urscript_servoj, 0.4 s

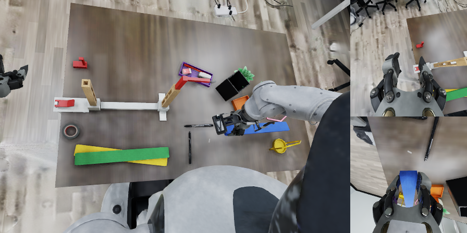R joints -138 48 116 -116 -9 -34 41, 274 -231 126, -23 8 -97, 97 8 -22, 44. L joints -33 20 35 -108 12 -10 -24, 434 490 270, 82 -16 -56, -19 -98 0, 47. Camera 141 208 875, 24 -26 -94, -6 -96 26
servoj([-2.4009, 0.8427, 2.0218, -2.0254, -0.1609, -0.5997, 0.7073]) # right
rq_move(162) # right
servoj([-0.5674, 0.3537, 0.6092, -1.8873, 0.2089, -0.1768, -0.4129]) # left
rq_move(156) # left

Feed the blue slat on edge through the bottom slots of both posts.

servoj([-2.1669, 0.7336, 1.9156, -2.0460, 0.0444, -0.5084, 0.8657]) # right
rq_move(255) # right
